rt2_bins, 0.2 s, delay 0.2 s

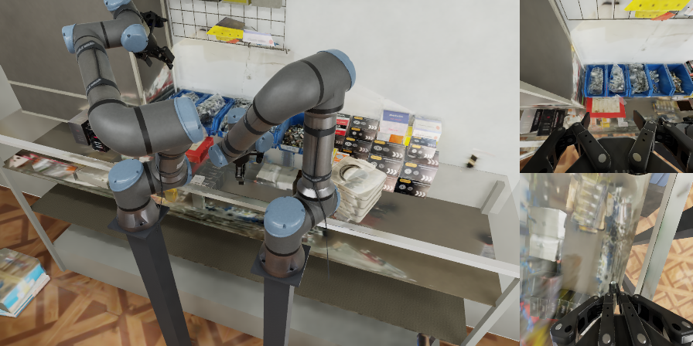R 298 -13 19, 0 -1 -100, -97 -26 1, 9. L 383 333 421, 49 -2 -87, 0 -100 2, 87. Camera -696 -447 978, 72 26 -65, 34 -94 0

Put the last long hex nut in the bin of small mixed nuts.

0 139 123 172 128 128 128 255 128 128 128 128 128 128 0
